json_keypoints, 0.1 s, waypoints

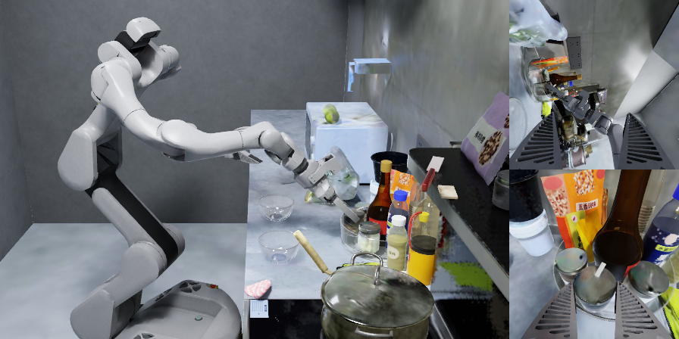R 745 11 103, 61 36 -71, 51 -86 0, 70. L 357 167 247, 88 -42 21, -25 -6 97, 119. Camera 1023 -1664 864, -32 88 -34, 94 34 0
{"right": {"points": [672.8, -31.4, 188.8, 722.6, 50.3, 103.5, 768.3, -27.6, 103.4]}, "left": {"points": [251.1, 218.1, 222.0, 339.3, 163.1, 313.9, 374.6, 171.4, 179.5]}}

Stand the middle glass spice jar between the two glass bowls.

{"right": {"points": [674.6, -31.8, 212.6, 734.7, 33.3, 128.0, 759.8, -9.3, 127.5]}, "left": {"points": [251.2, 217.8, 222.5, 339.4, 162.7, 314.5, 374.7, 171.1, 179.7]}}
